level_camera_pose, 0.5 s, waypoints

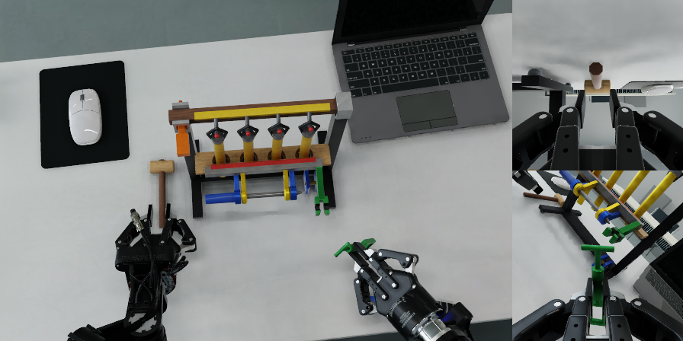R 167 1109 252, -55 31 77, 55 -56 62, 12. L -171 1176 338, -3 50 87, -100 -1 -4, 29. Camera 1212, 0 94 33, 100 0 0
R542777313445531577555444562012 L457794335497550587400499496029

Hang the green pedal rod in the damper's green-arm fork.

R534778314458530586585480549000 L457794335497550587400499496030
